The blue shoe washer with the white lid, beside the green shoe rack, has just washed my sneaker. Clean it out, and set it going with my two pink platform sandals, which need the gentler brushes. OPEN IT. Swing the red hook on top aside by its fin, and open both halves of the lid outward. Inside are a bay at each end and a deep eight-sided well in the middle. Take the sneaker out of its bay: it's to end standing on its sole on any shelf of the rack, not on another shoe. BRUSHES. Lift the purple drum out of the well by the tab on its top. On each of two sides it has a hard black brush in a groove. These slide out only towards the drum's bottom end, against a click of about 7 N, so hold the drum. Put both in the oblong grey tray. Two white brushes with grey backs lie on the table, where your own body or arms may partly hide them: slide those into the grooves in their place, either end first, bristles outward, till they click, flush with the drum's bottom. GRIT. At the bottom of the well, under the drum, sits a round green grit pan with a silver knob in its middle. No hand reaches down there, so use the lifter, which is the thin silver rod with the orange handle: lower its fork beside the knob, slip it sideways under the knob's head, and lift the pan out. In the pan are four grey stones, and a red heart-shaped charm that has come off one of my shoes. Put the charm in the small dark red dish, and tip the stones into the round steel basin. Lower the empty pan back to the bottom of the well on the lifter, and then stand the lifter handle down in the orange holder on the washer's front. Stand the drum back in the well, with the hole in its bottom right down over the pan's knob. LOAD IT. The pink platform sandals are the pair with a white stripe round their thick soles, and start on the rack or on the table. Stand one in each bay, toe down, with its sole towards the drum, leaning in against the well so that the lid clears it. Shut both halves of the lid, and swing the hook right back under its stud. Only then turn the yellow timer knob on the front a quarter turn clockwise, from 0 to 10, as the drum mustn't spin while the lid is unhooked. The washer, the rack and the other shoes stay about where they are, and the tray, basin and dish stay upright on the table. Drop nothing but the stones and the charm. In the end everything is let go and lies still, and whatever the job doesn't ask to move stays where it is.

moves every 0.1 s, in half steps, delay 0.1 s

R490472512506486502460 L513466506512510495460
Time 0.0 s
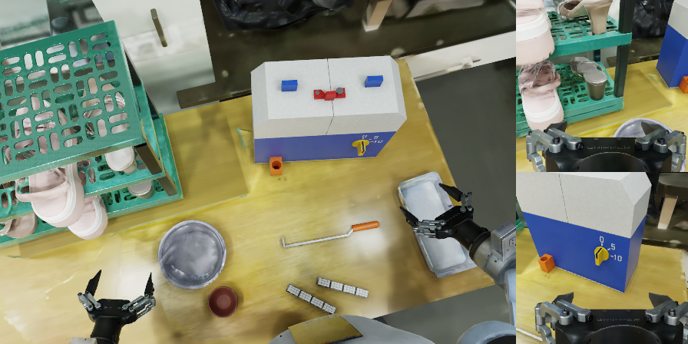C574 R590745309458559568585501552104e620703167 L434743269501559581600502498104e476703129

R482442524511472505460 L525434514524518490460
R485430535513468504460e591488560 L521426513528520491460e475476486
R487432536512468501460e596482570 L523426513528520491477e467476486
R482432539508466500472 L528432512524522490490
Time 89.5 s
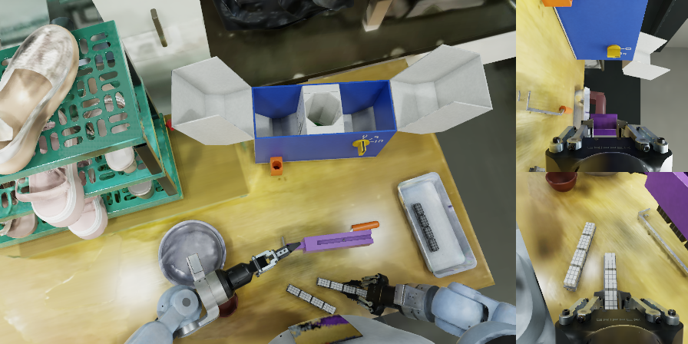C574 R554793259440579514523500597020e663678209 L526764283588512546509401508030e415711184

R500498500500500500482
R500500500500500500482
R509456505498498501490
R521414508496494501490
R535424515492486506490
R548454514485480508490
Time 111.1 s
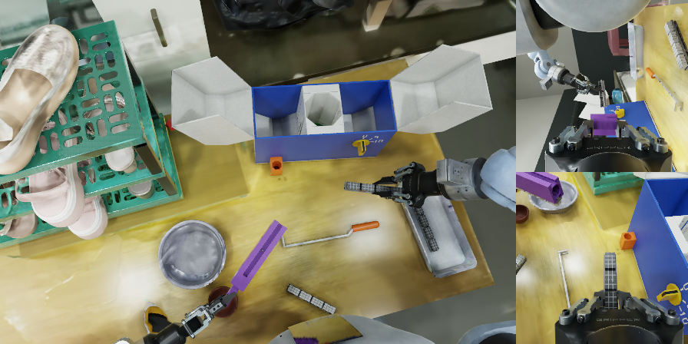C574 R568748310444582513512492599020e667660232 L491746254582497557496599511030e398670174

R557518490499528502490
R551518488498526501490
R547518489498524501490
R555520489499526502490e491502431
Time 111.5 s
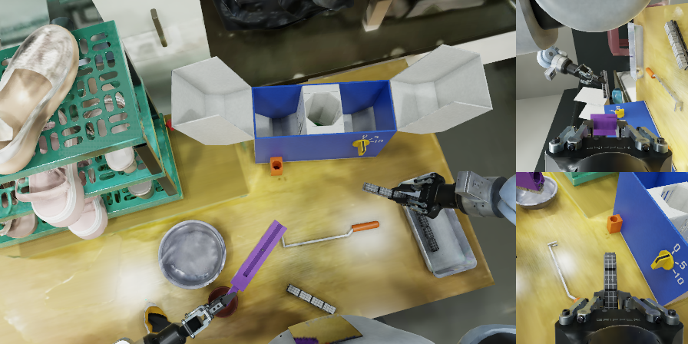C574 R579751309446581523530493595020e667665217 L491746254582497557496599511030e398670174

R553522489498524499490e491496439
R552522486498524501490
R558522488498528501490
R554522487498526501490
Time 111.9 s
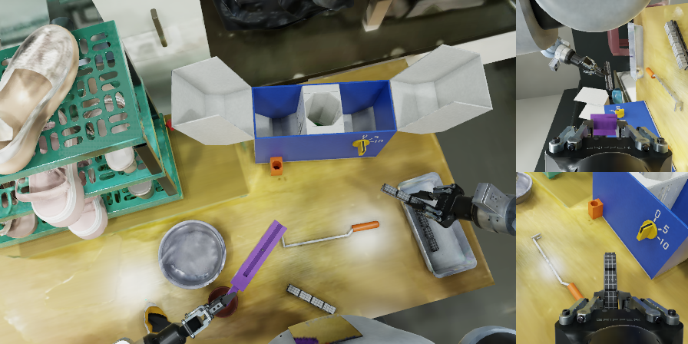C574 R591756307451581532548494588020e664665204 L491746254582497557496599511030e398670174

R554526487498526501490
R558530486498530501490e482494449
R545524490499524502490e487490465
R543528488499524502490
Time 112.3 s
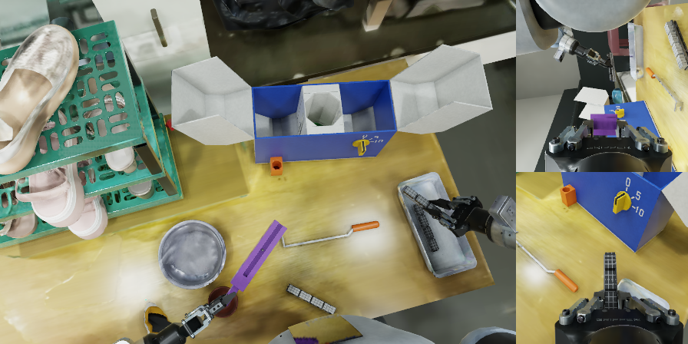C574 R602762304458582540563495577020e660666193 L491746254582497557496599511030e398670174

R552534486498532501490
R539526489498524501490
R526522495499524504490
R530526496499534504490e485512475
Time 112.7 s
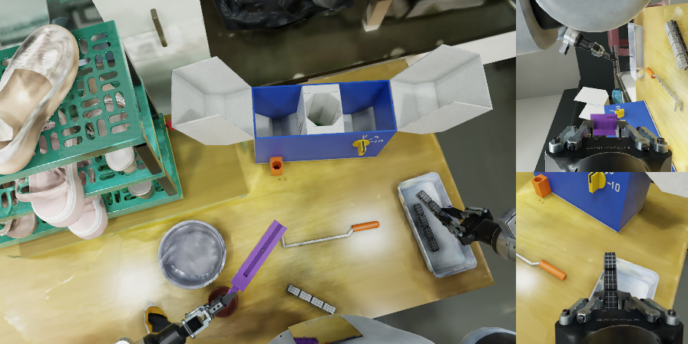C574 R610767303465582546577496564020e656668186 L491746254582497557496599511030e398670174

R534534491497540503490e483514474
R530536490497538503490
R521544494497534503490
R518550497499528504490
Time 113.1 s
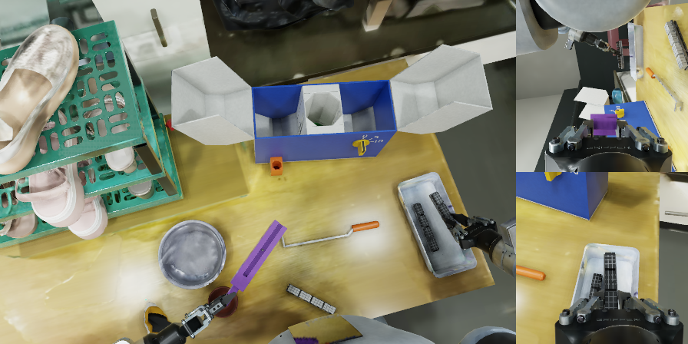C574 R618776301478582552592499540020e653671182 L491746254582497557496599511030e398670174

R509532498499516504490e502510507
R504530501499506502490e516494524
R499534502
R501538498
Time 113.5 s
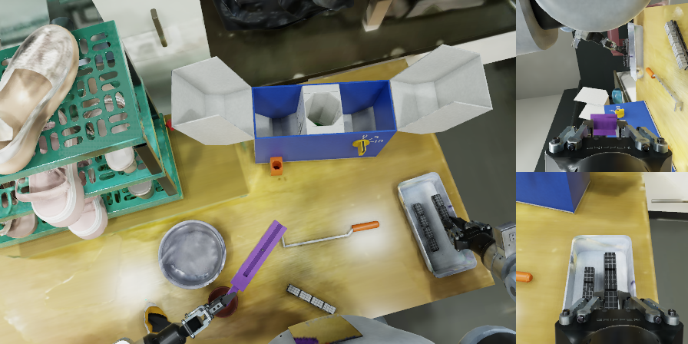C574 R619783300481583553594500534020e653675183 L491746254582497557496599511030e398670174

R501526504
R503520505
R501516504e509498517
R501512504e511496518
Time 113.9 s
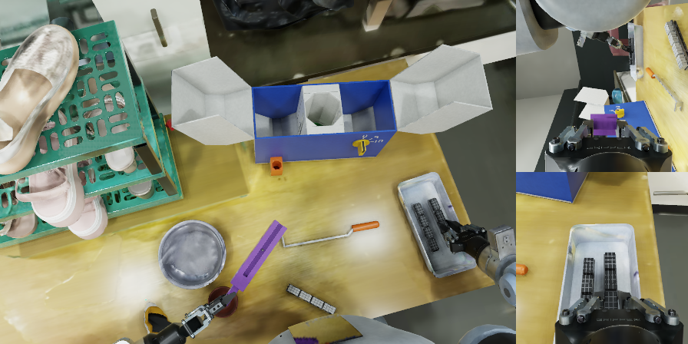C574 R619788300481582554594500533020e654677185 L491746254582497557496599511030e398670174

R499512502
R502514501
R501510504
R501510504
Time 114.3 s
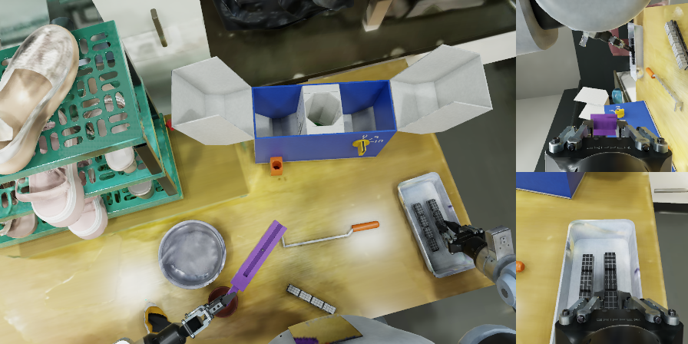C574 R619791300481583553594500533020e655677187 L491746254582497557496599511030e398670174

R500506506
R500500506
R498498506
R498498506
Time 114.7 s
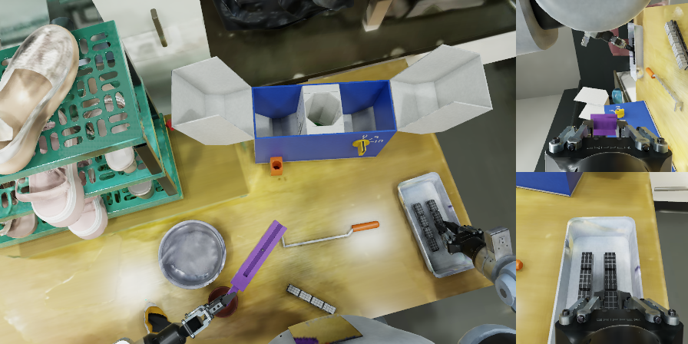C574 R619792300481583553594500533020e655677187 L491746254582497557496599511030e398670174

R498496506
R500496506
R501498504
R499498504
R499496504
R499496504
R499498504
R499498504
R499498504
R499498504
R499498504502500501520
R499498504502500501520
R499498502500500500517
R499500502500500500505
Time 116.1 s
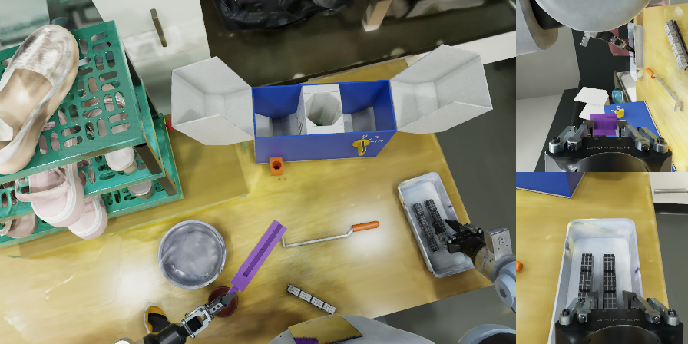C574 R619792300481582554594500534038e655677187 L491746254582497557496599511030e398670174

hold
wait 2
R500456500
R498412499
R470420487503494503500
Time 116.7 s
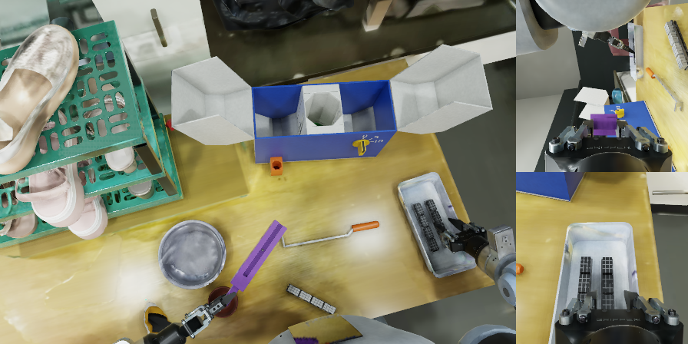C574 R620783301482582554594500533038e654674185 L491746254582497557496599511030e398670174

R446450471505490506500
R446470465503490505500
R443476468505488506500e496468486
R437482467507486506500e497472489
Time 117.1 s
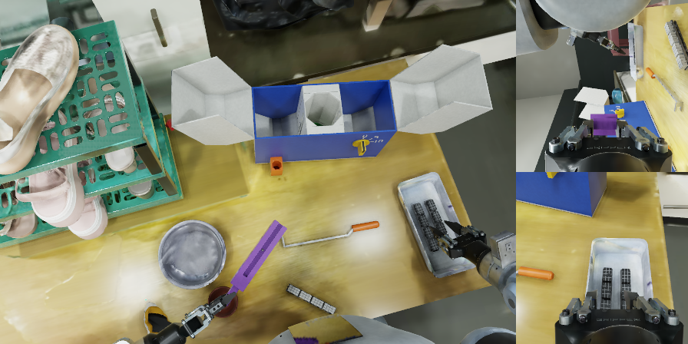C574 R610775296475579555592501540038e653667180 L491746254582497557496599511030e398670174

R433488459504486507500
R433490459502486509500
R433492459502486509500
R435492460503486509500
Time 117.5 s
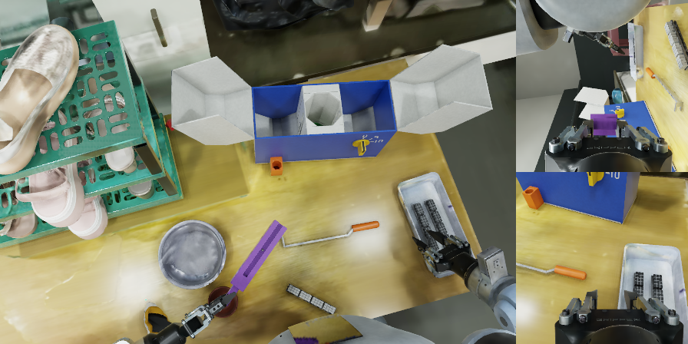C574 R596773288465576555587504550038e652663179 L491746254582497557496599511030e398670174

R435496458503484509500
R435500458503484509500
R435500460503484509500e495502494
R435502460503484509500e497506495
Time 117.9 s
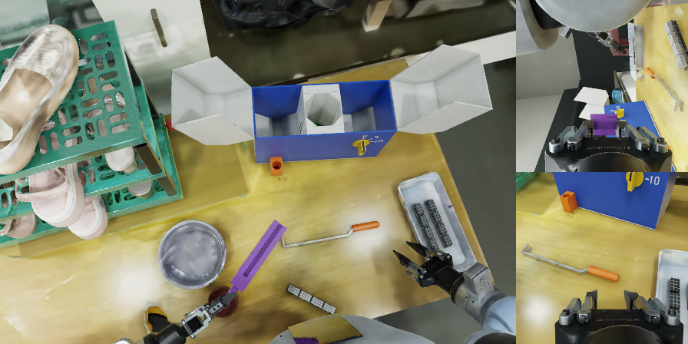C574 R583773280454572552580507560038e652662178 L491746254582497557496599511030e398670174

R436502464505484510500
R436504462504484507500
R440510463505484506500
R437510465506482508500
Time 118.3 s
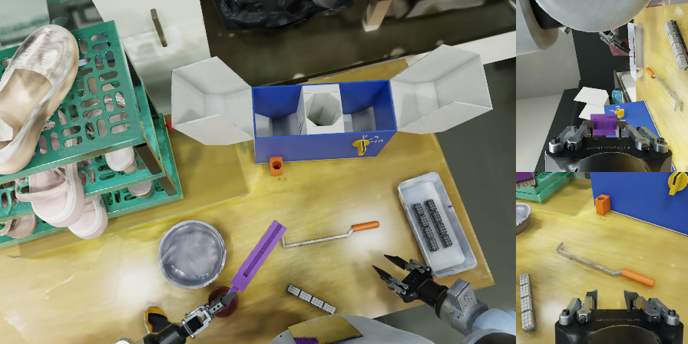C574 R570774272445567549572509569038e652664179 L491746254582497557496599511030e398670174

R440514463507482506500
R442518464507484504500e494532500
R440518463507484506500e490536497
R441518466505484506500
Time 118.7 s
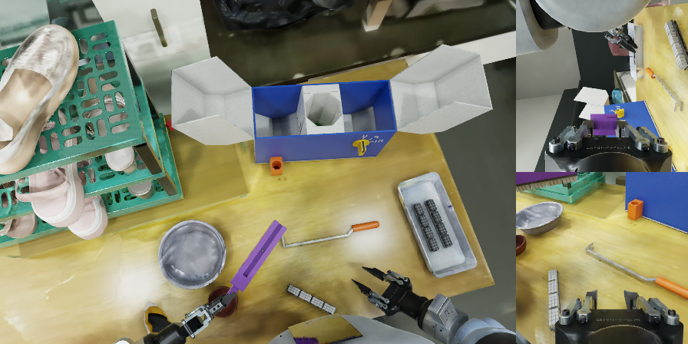C574 R557777265436562545562507578038e652670180 L491746254582497557496599511030e398670174

R443522466506484502500
R441522466508484502500
R446522470508486502500
R468516482506492502500
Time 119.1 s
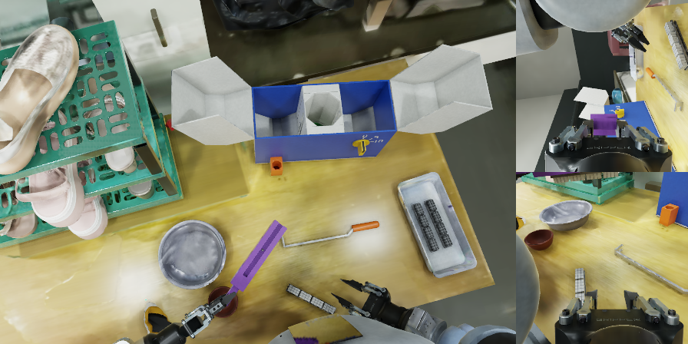C574 R546781258430559540552503585038e651677180 L491746254582497557496599511030e398670174

R473512486504494501500
R472512483504492501500
R473512486504492501500
R479510487502494501500
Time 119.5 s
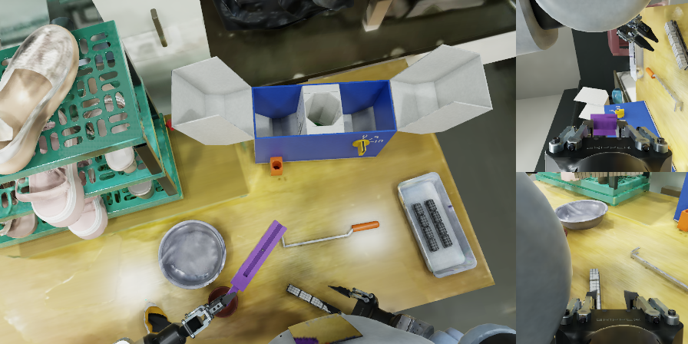C574 R540783255428558538547501588038e649682180 L491746254582497557496599511030e398670174

R482508490502496501500
R486506492
R490506493502498501500
R489504495502496501500
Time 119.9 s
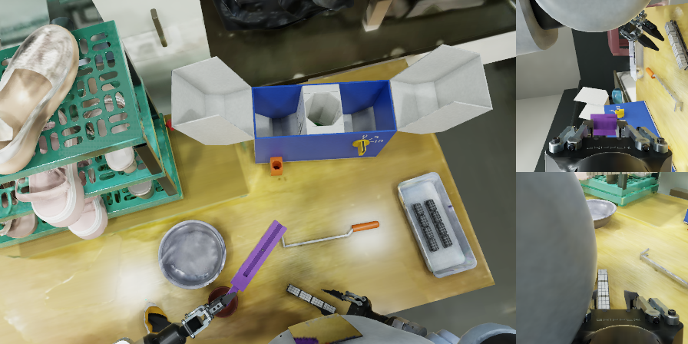C574 R537784253427557537545500589038e648684180 L491746254582497557496599511030e398670174

R491506495
R491504495
R492504493500498500500
R495504496
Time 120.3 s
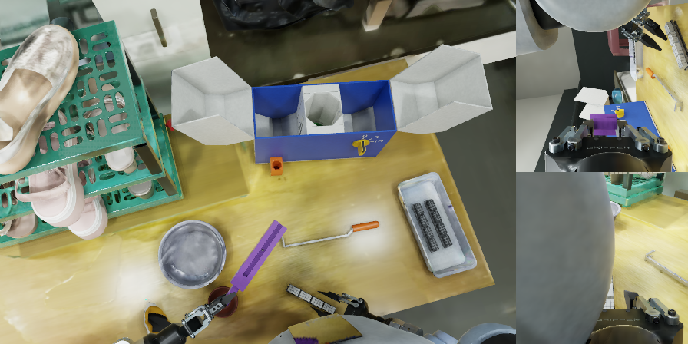C574 R535785252426556536543499590038e647685180 L491746254582497557496599511030e398670174

hold
hold
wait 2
R500512500
R500520500
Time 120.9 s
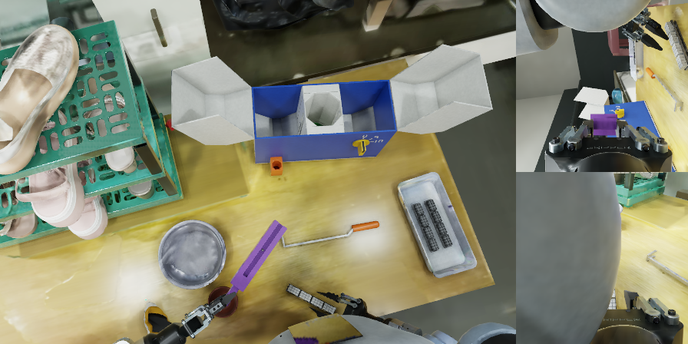C574 R535786252426557536543499590038e647686180 L491746254582497557496599511030e398670174

R500522500
R500516500
R500514500
R500512500
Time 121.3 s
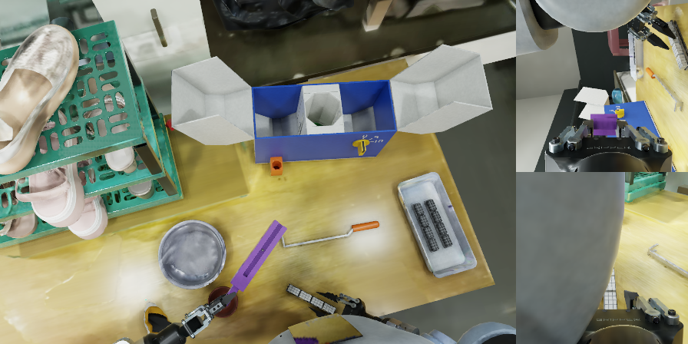C574 R535790252426557536543499590038e646689181 L491746254582497557496599511030e398670174

R500512500
R500510500
R500510500
R500504500
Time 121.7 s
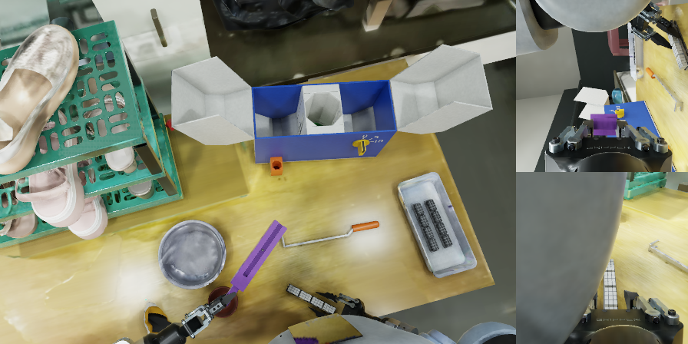C574 R535792252426557536543499590038e645690181 L491746254582497557496599511030e398670174

hold
hold
hold
R498498499501500502462
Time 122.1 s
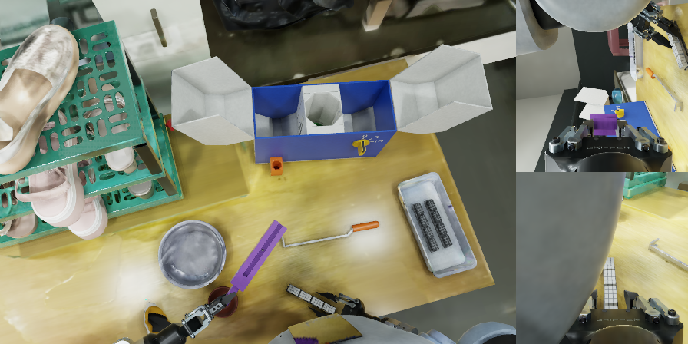C574 R535792252426557536543499590038e645691181 L491746254582497557496599511030e398670174

R498500499500500500462
R501502498500500500475
R500502500500500500482
R502502501500500500482
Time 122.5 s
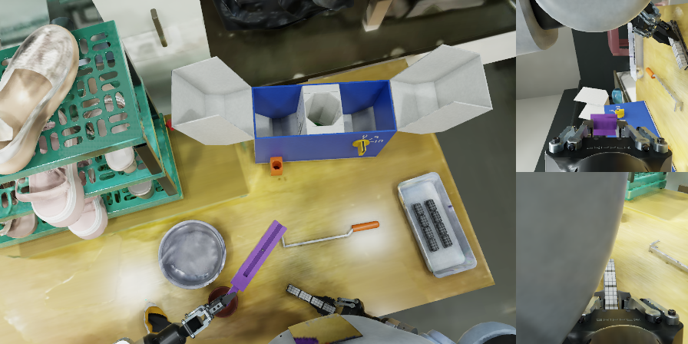C574 R535792252425556536543499590019e645690181 L491746254582497557496599511030e398670174

R502502501500500500482
R508472529
R516440557
R516438574
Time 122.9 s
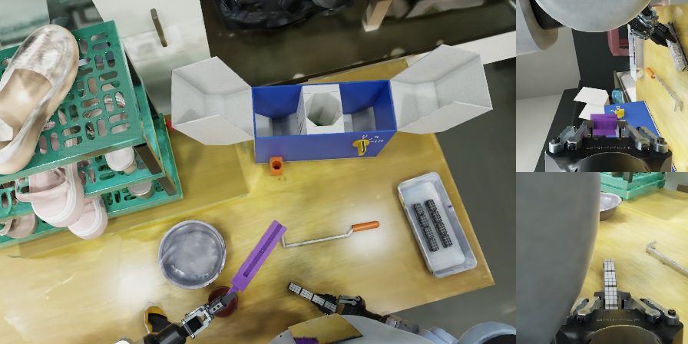C574 R537787257426556536543499590019e647690183 L491746254582497557496599511030e398670174

R511456568
R513468569
R509476548
R515460546503488497490
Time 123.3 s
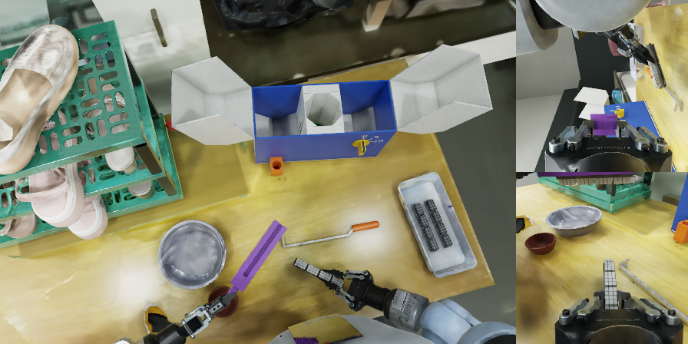C574 R539781269425556536543499590019e652687190 L491746254582497557496599511030e398670174

R527440556504476495490
R535414571510468495490
R537412557510464495490
R537412553509462492490e537452573
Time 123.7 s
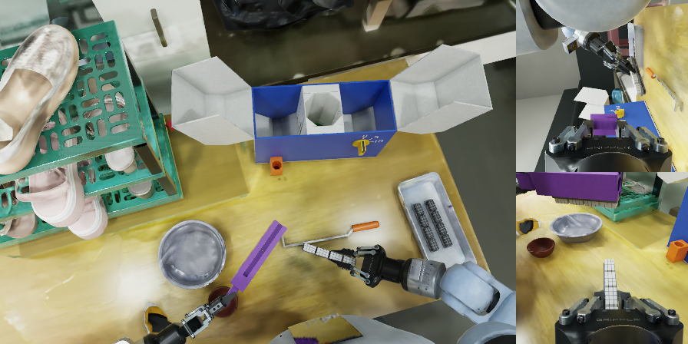C574 R546766280421558521522495597019e660681204 L491746254582497557496599511030e398670174

R534414554507464492490e526462573
R524418559507464492490
R520424560507464492490
R513432560506464493490
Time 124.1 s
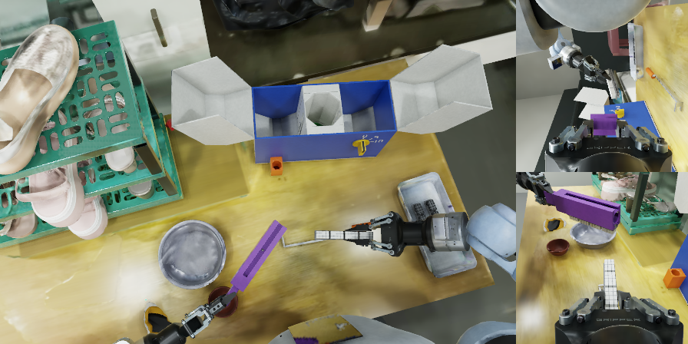C574 R551750289422562500494492599019e665670225 L491746254582497557496599511030e398670174

R505438560506464493490
R496450555504464495490
R490460547501464496490
R489476545502464494490
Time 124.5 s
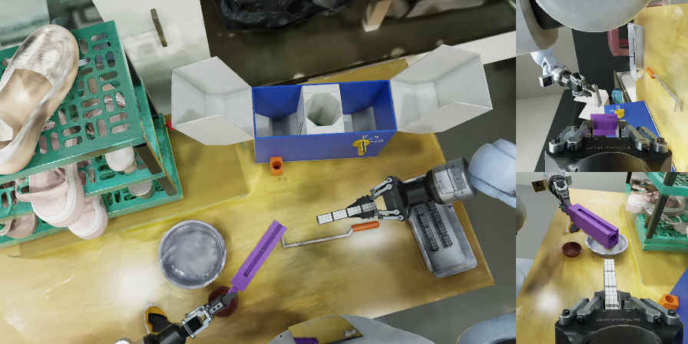C574 R549737298425563480467490594019e661650255 L491746254582497557496599511030e398670174

R480484538501464496490
R468490532499464498490
R461494532500464500490
R454500528501462502490
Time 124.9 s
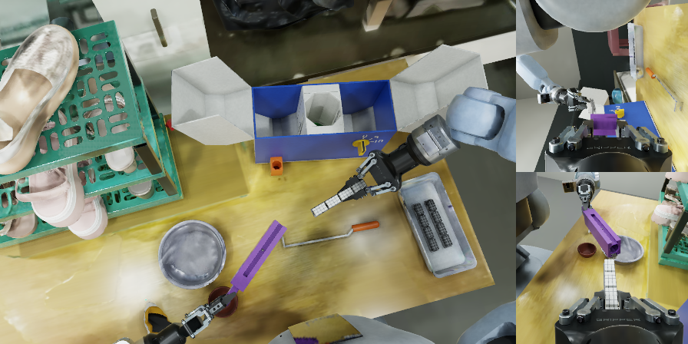C574 R543734304434564461442490581019e643631283 L491746254582497557496599511030e398670174

R449506525501464504490
R448506522501466504490e427532572
R454506520501470504490e442542554
R464504516501480504490
